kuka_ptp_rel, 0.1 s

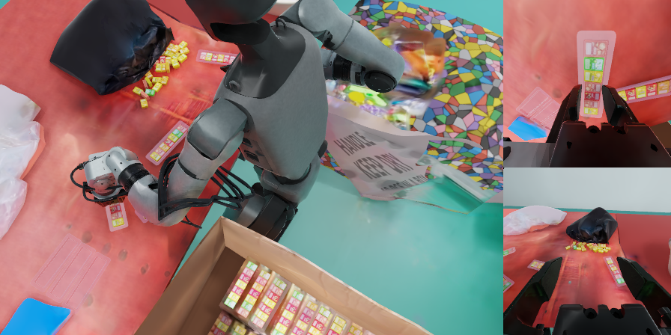R joints 47 -15 13 -46 5 -1 6, 163 -137 190, 93 17 -31, 17 -98 -3, 82. L joints -25 45 -17 3 25 66 -62, 231 279 45, 11 5 -99, -63 -77 -10, 29. Camera -244 418 1047, 23 -35 -91, -84 -54 0

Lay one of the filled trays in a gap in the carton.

L: PTP_REL {A1 1.63, A2 1.75, A3 3.26, A4 -2.16, A5 -1.53, A6 0.61, A7 -2.01}
L: GRIP(16.4)
